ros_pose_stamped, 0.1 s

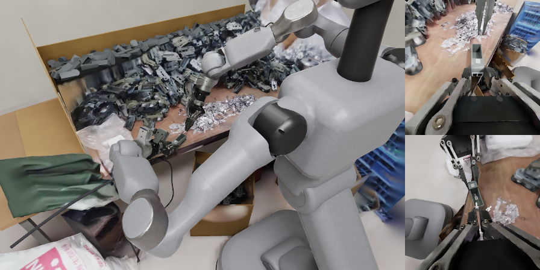R 456 220 56, -16 51 -84, 96 29 -1, 8. L 430 292 22, 37 -73 -57, -89 -46 0, 25. Camera -291 553 853, 61 -34 -71, -48 -88 0
right_pose: {position: {x: 0.4563, y: 0.2204, z: 0.0563}, orientation: {x: -0.571, y: -0.771, z: -0.165, w: 0.228}}
right_gripper: {position: 0.0076}
left_pose: {position: {x: 0.4297, y: 0.2925, z: 0.0218}, orientation: {x: 0.757, y: -0.462, z: 0.393, w: 0.241}}
left_gripper: {position: 0.0249}

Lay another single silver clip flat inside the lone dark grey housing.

right_pose: {position: {x: 0.4611, y: 0.2297, z: 0.0565}, orientation: {x: -0.533, y: -0.797, z: -0.160, w: 0.234}}
right_gripper: {position: 0.0025}
left_pose: {position: {x: 0.4298, y: 0.2924, z: 0.0219}, orientation: {x: 0.757, y: -0.462, z: 0.393, w: 0.241}}
left_gripper: {position: 0.0172}
